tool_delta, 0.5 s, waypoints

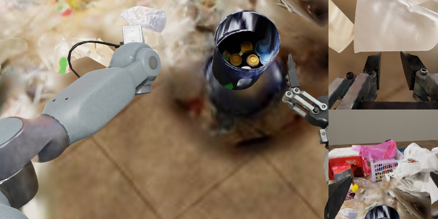R 246 687 300, -10 9 99, 99 0 10, 101. L -64 1173 457, -2 94 33, 99 -2 11, 26. Camera 1192, 0 96 29, 100 0 0

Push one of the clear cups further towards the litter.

R500500500500500500500 L457508416500507501546
